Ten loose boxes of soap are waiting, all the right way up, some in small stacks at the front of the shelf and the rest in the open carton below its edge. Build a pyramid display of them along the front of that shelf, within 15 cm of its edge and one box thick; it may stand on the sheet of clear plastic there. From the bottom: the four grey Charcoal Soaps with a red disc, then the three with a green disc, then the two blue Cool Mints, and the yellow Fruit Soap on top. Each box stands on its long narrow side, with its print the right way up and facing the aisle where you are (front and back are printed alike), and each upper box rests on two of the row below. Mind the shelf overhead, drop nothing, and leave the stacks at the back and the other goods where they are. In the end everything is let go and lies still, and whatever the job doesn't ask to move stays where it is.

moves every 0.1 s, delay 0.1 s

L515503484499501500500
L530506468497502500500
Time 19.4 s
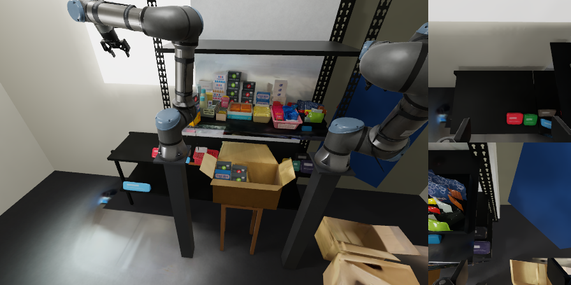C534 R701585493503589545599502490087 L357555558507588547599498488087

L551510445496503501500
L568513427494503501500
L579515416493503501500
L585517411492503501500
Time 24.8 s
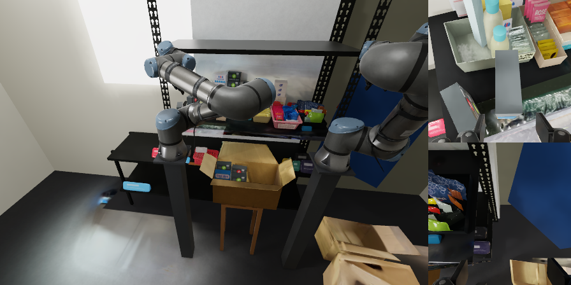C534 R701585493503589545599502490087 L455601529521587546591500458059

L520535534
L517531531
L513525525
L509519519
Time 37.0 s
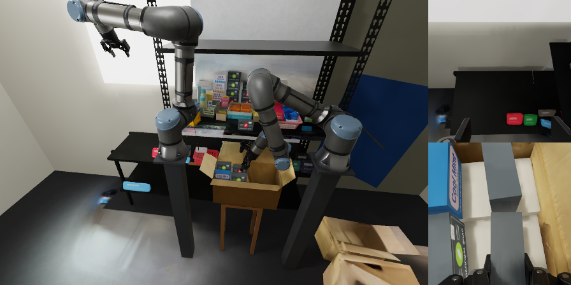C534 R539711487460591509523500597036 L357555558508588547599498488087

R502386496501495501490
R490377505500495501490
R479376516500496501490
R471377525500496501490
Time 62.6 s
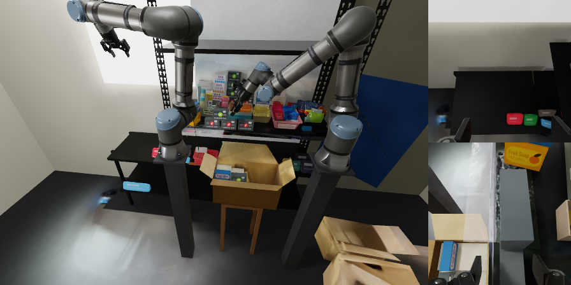C534 R521629518451587506512500599060 L357555558508588547599498488087

R531562413501498503500
R534577416500498503500
R536589427500498501500
R538597435
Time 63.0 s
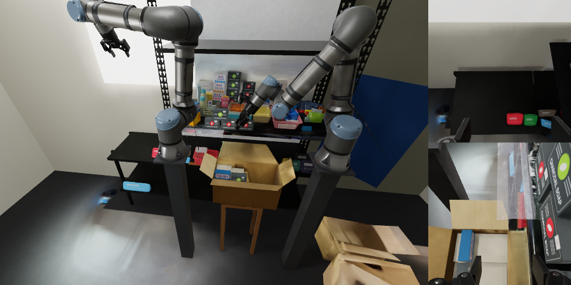C534 R528643498449586506511500599060 L357555558508588547599498488087

R538600440500497499500
R538601442500497498500
R537600445500497498500
R535599447500497497500
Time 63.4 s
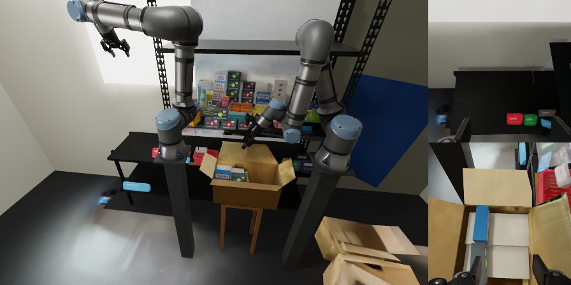C534 R537667483449586505509500600060 L357555558508588547599498488087

R528585455
R522573463
R513553475
R506538484
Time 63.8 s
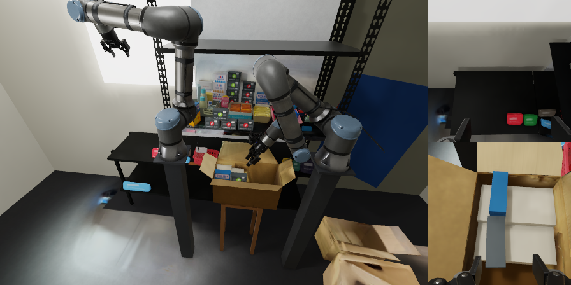C534 R544689472451587504507500600060 L357555558508588547599498488087

R500525491
R497516496
R496510498
R497506499
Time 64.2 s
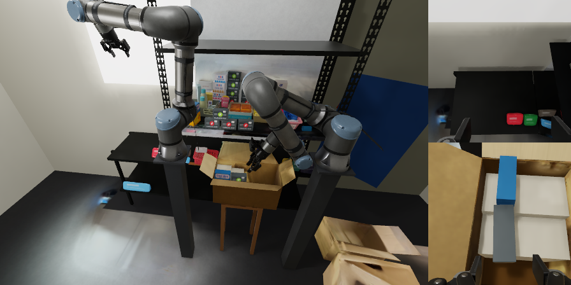C534 R545696469451587504507499600060 L357555558508588547599498488087

R498503500
R498502500
hold
hold
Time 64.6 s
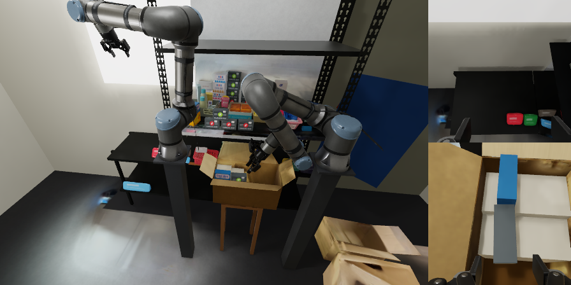C534 R544697469451587504507499600060 L357555558508588547599498488087

hold
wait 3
R490518501500500501500
R480536502
R475544502
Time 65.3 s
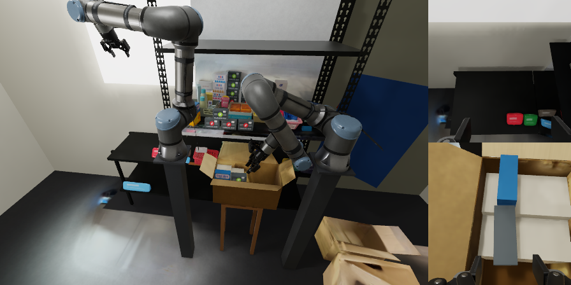C534 R543699469451587504507499600060 L357555558508588547599498488087

R473547503
R479538502
R484528502
R489520501
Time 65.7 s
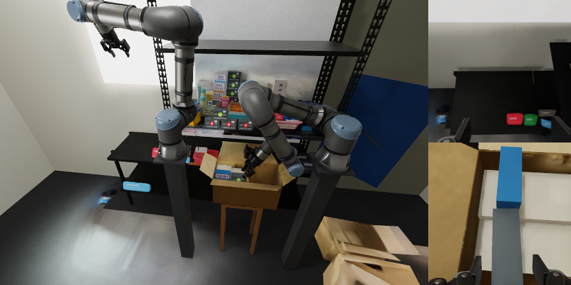C534 R537709469450587504507499600060 L357555558508588547599498488087

R492514501
R495509500499500500460
R498505500499500500460
R499502500500500500460
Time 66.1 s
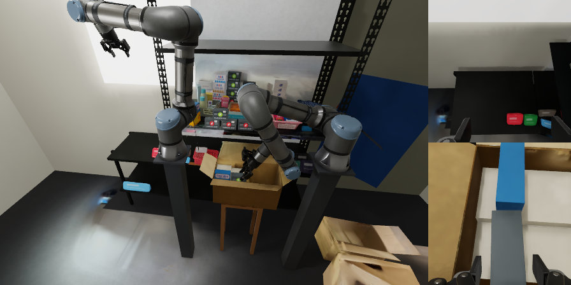C534 R535713469450587504507500600060 L357555558508588547599498488087

hold
R500500500500500500460
R500500500500500500464
R500500500500500500464
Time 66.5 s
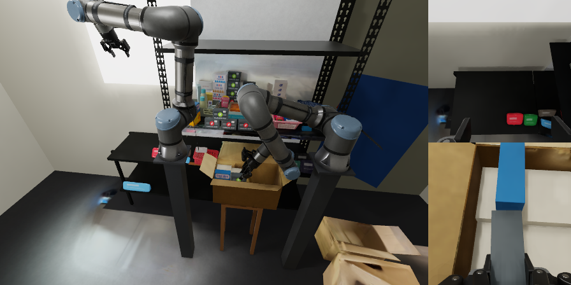C534 R535713469450587504507500600036 L357555558508588547599498488087

R507480502500500500464
R514461504
R518433514
R520413523
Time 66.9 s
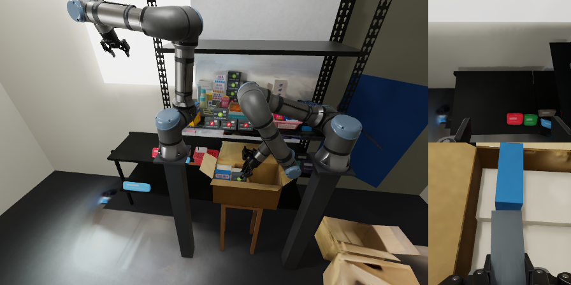C534 R536710470450587504507500600036 L357555558508588547599498488087

R516396532
R511386538500501500490
R505381543500502501490
R500380545500503501490
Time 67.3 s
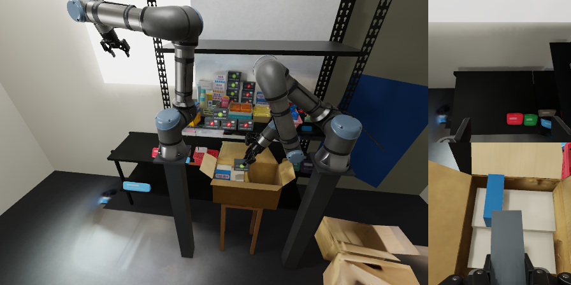C534 R539687477450587504507500600036 L357555558508588547599498488087

R498380547500504501490
R497380548500504501490
R496381549500504501490
R496381550500504501490
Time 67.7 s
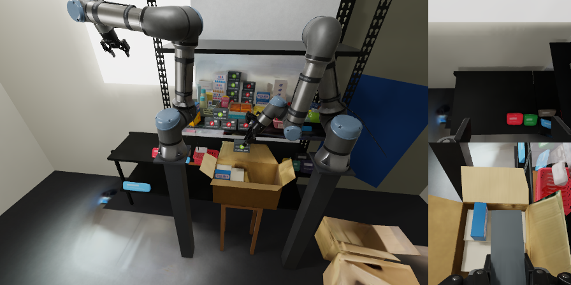C534 R538659488450587505510500600036 L357555558508588547599498488087

R496387552500504501490
R496393554500505501490
R498418557500503500490
R501442559
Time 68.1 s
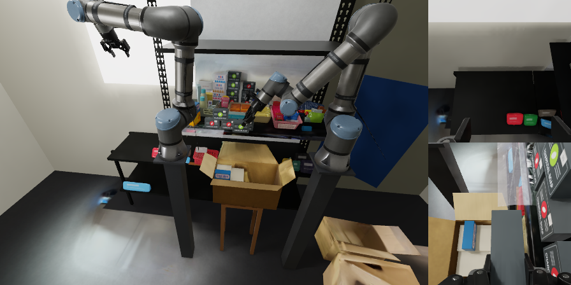C534 R536633500450586507513500599036 L357555558508588547599498488087

R503469558500500499490
R504489557500498499490
R501499545
R497504533
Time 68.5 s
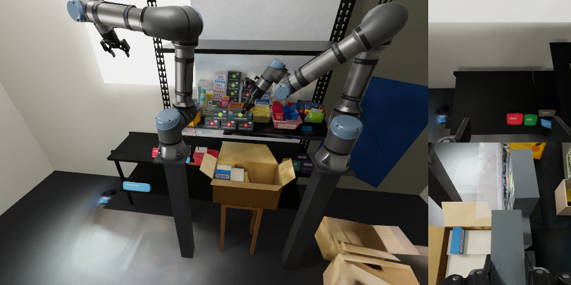C534 R536623514451587507514499599036 L357555558508588547599498488087

R497504521
R497502512
R498501506
R499500503
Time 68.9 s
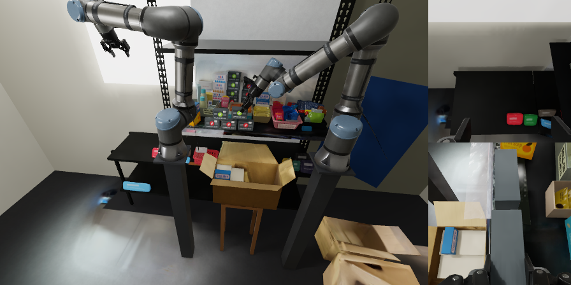C534 R535624520451587507513499599036 L357555558508588547599498488087

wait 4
R498503500
R495506501
R495509501
R495511500
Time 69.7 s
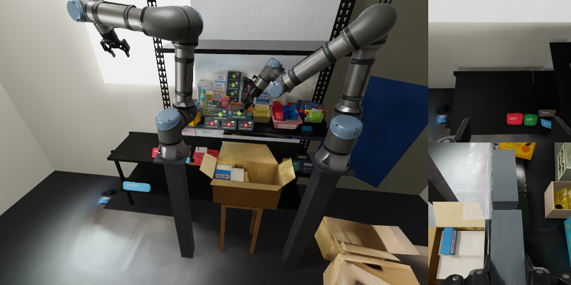C534 R535624521451587507513500599036 L357555558508588547599498488087

R496509500
R498507499
R499505499
R500503499
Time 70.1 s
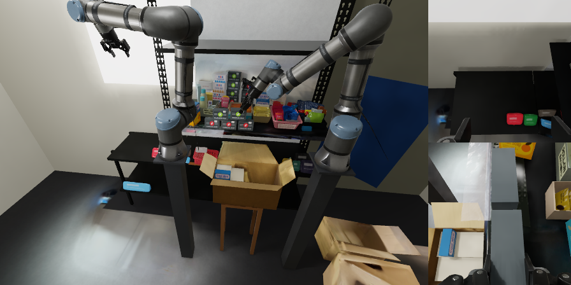C534 R534626521451587507513500599036 L357555558508588547599498488087

R500502499500500500524
R500502499500500500524
R500502499500500500524
R500501499500500500524
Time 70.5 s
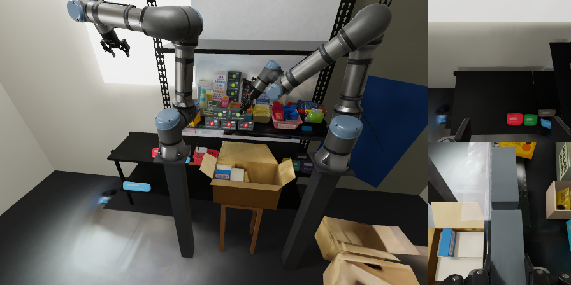C534 R534627521451587507513500599036 L357555558508588547599498488087

R500501499500500500523
R500500500500500499508
R500500500
hold
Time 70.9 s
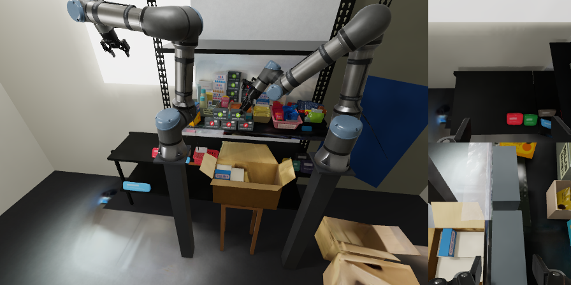C534 R534627521451587507513500599060 L357555558508588547599498488087

hold
hold
hold
hold
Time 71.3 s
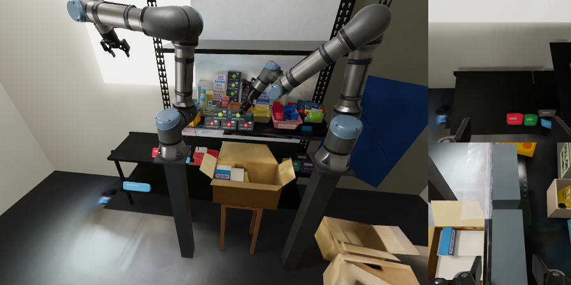C534 R534627521452587507513500599060 L357555558508588547599498488087

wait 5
R522496497
R543492493
R568490488499501501500
R586489483499502502500
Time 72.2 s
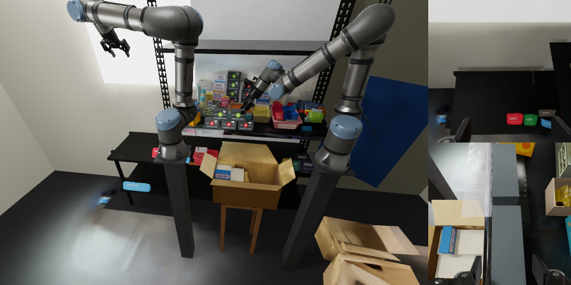C534 R537626520451587507513499599060 L357555558508588547599498488087

R599493475499507506500
R608498467499512509500
R613495462499516509500 L515506485499500500470
R615490460499518509500 L531511470498501501470
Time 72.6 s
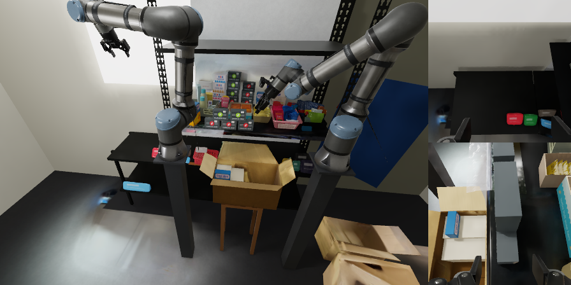C534 R560623516448585509517501598060 L357555558508588547599498488087

R615483459499519507500 L553520448496502501470
R615478459499520506500 L570526432495503501490
R614475457500522506500 L581531423494504502482
R613473456501524506500 L587535418493504502500
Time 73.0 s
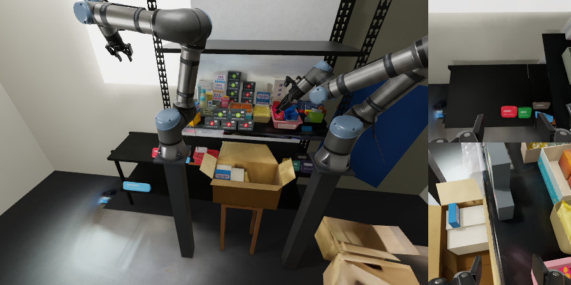C534 R588619507444581517532503595060 L368559548508589545599498486059

R612473454501527506500 L590538419491504503500
R611473453502529505500 L590540420490504503500
R610471452502534503500 L590542425489504504500
R610470452502538502500 L589543430488504504500
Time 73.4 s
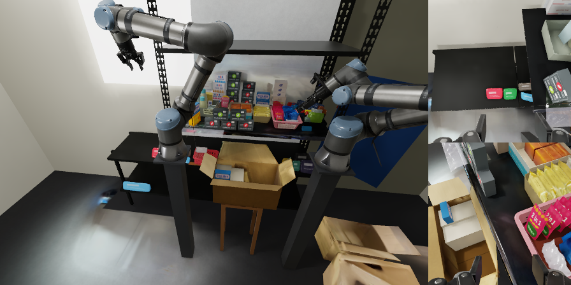C534 R615611497445578530552504585060 L389567528507592539599500483057

R607467457500541500500 L591547436486504505500
R605466463499543498500 L594551441485505506500
R611464472495546496500 L596554454485506506500
R617463480492549495500 L596557466486507506500
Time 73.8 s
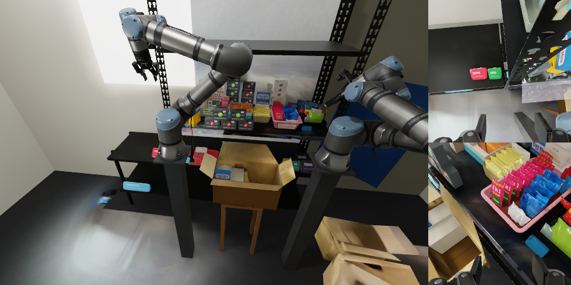C534 R642604488458578547577503564060 L411577513504596528598502480057

R621463493490549495500 L590558489492509504500
R623463503488548495500 L583557508497510501500
R619465513487544496528 L579562530505512498500
R614466520488541497528 L578566546511514494500
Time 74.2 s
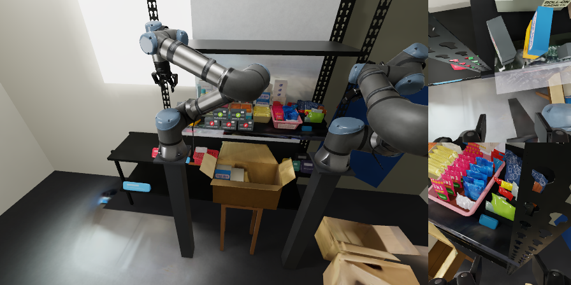C534 R670594486482583553596503529060 L433591509503598520596503473057

R594472522490533499528 L569567553515513492500
R575477521492527500528 L561567555518513489500
R552484516494519500518 L546556546516510490500
R535489512496512500500 L533545536514507492500
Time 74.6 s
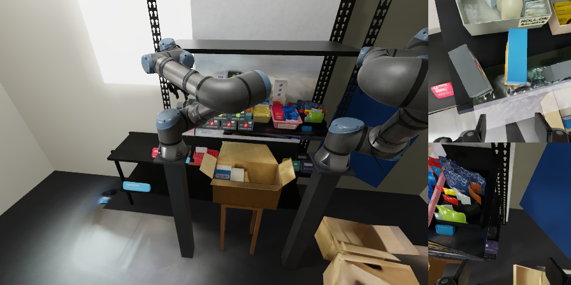C534 R693587491498587548600502499086 L449607521510595530593502463057

R522494508497508500500 L520531525509504495500
R514496505498505500500 L512522517506502497500
R508498503499503500500 L507513510503501498500
R505499502 L504508506
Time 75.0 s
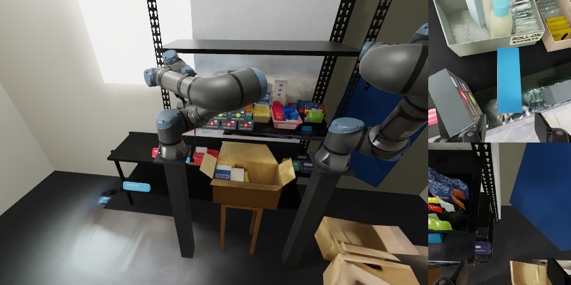C534 R700585493502589546600502491087 L455615529517591538591501459057

R503500501 L502504503
L501502502
hold
hold
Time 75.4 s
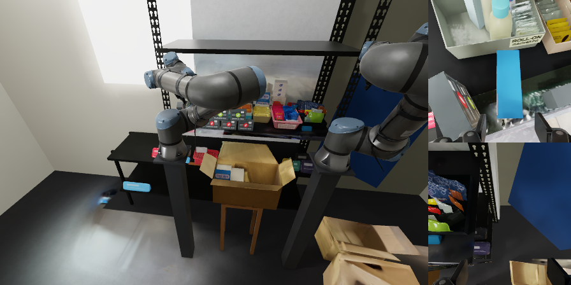C534 R701585494503589546599502490087 L455617530517591539591500459057

hold
hold
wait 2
L506513510
L512526520
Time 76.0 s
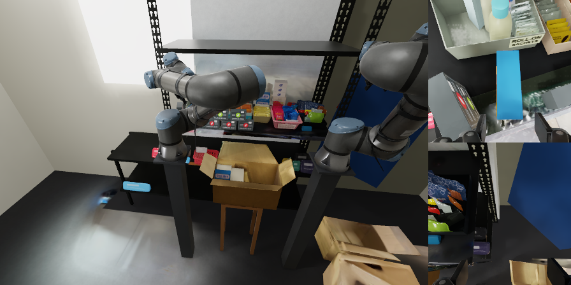C534 R701585494503589546599502490087 L455617530518590539591500458057

L515534527
L516539530
L514533526
L510525520
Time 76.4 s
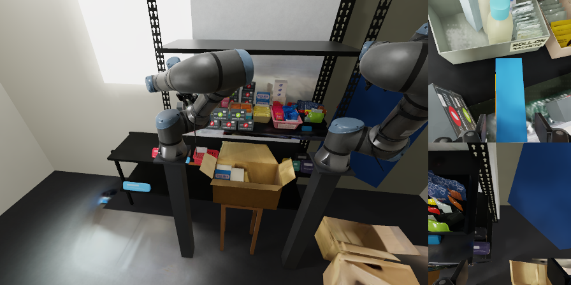C534 R701585494503589546599502490087 L458624536518590539591500458057

L507518515
L504513511
L502508507500500500460
L501504504500500500460
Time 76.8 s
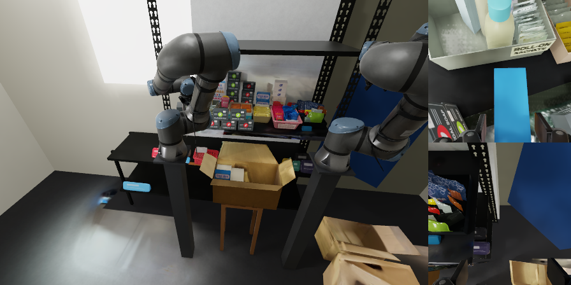C534 R701585494503589546599502490087 L460629540518590539591500458057

L500502502500500500460
hold
L500500501500500501460
L500500500500500501465
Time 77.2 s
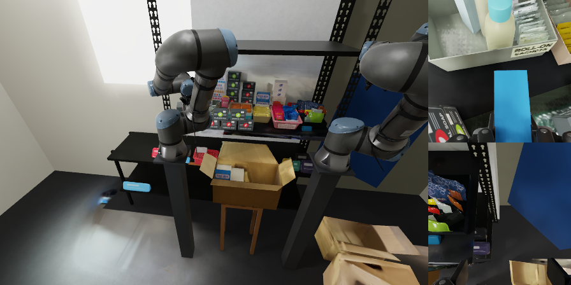C534 R701585494503589546599502490087 L461630541518590539591500458035

L500500500500500501465
L500500500500500500465
hold
hold
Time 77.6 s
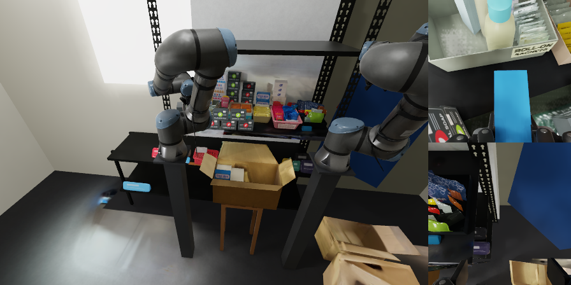C534 R701585494503589546599502490087 L461630541517590539591500458035

hold
L504486490499498500490
L509473481499496500490
L522472458499491501490
L533474438500487502490
L544479416500486502490
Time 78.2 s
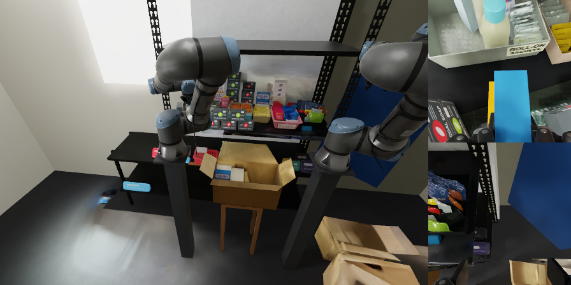C534 R701585494503589546599502490087 L463626536516591538592500461035

L552483400500485501490
L562485402500489501490
L569487408501492500490
L584492423501496499490
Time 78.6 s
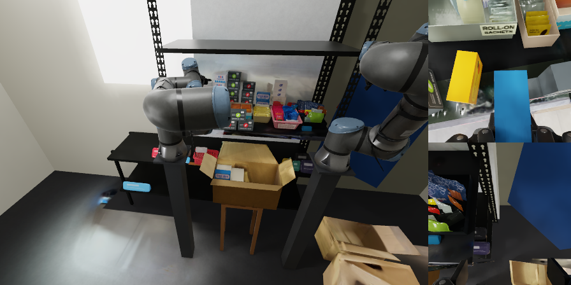C534 R701585494503589546599502490087 L476621515510591539596501472035

L597495437502499499490
L610500452501501499490
L622504463501503499490
L627508472
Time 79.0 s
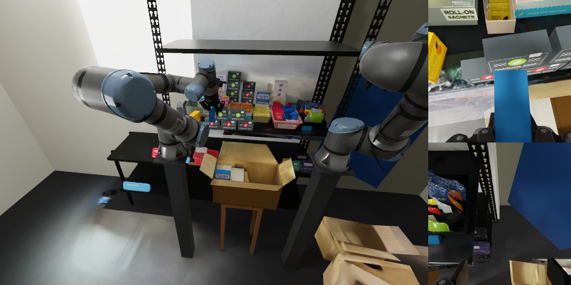C534 R701585494503589546599502490087 L497620500510591539597501474035

L629510479501501499490
L628513490501499499490
L626515500501497499490
L621520517501495499490
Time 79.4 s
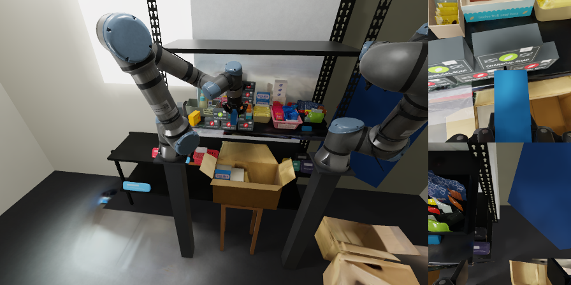C534 R701585494503589546599502490087 L528621496510591540596501473035

L617524531501494499490
L606533547501492499490
L597541559501490499490
L577544560501490500490
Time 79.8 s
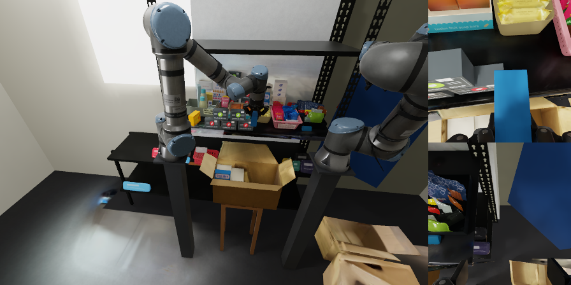C534 R701585494503589546599502490087 L555627502509591541597500478035

L559544557501491500490
L539536545500493500490
L525528533500495500490
L515519522500496500490
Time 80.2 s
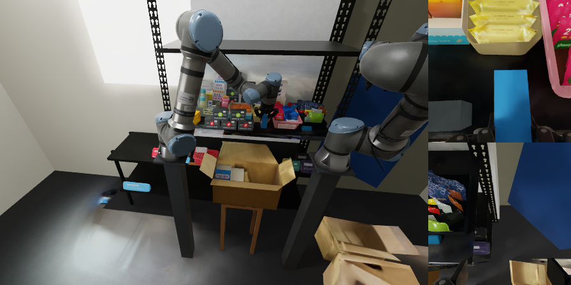C534 R701585494503589546599502490087 L571637515506591542599501485035

L508513514
L505508509
L502504506
L501501504
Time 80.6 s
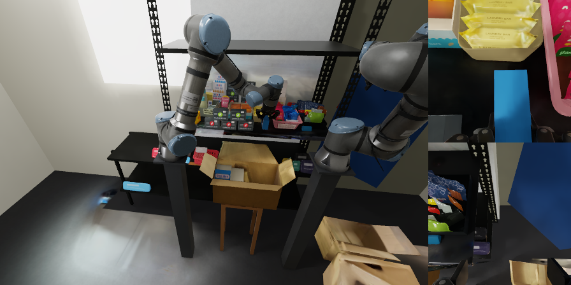C534 R701585494503589546599502490087 L574641519505591542599501487035

L500500503
L500499502
L500498502
L500498502
L500498502
hold
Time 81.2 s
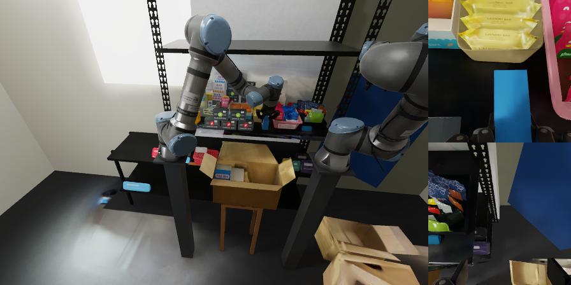C534 R701585494503589546599502490087 L574642520505591542599501488035

hold
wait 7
L500507499
L500513499
L500518499
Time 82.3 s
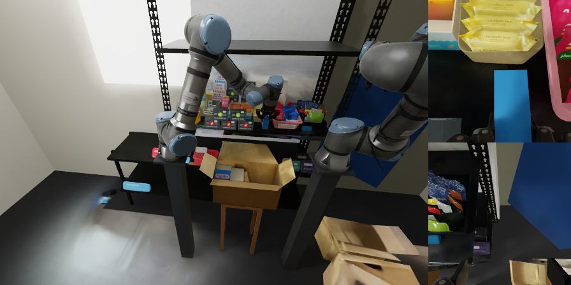C534 R701585494503589546599502490087 L574641520505591542599500488035

L499522499
L499520499
L499517499
L499512499
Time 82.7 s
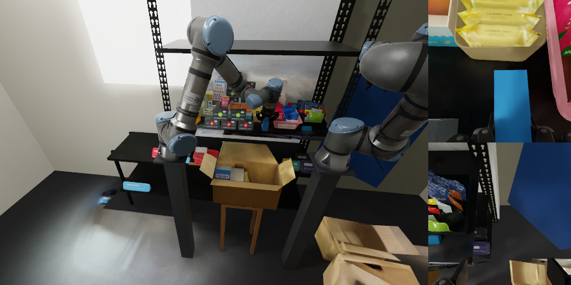C534 R701585494503589546599502490087 L574645520505591542599500488035

L499509499
L500506499500500500523
L500505499500500500523
L500504499500500500523
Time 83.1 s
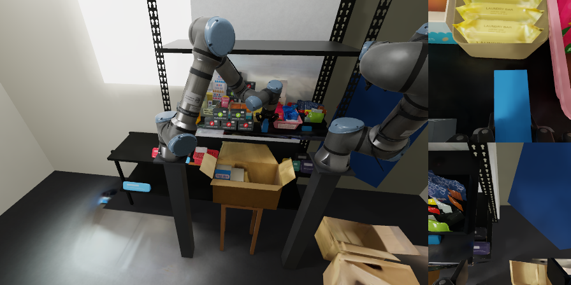C534 R701585494503589546599502490087 L574647520505591542599500488035

L499503499500500500523
L499503499500500500521
L499502500500500500506
hold
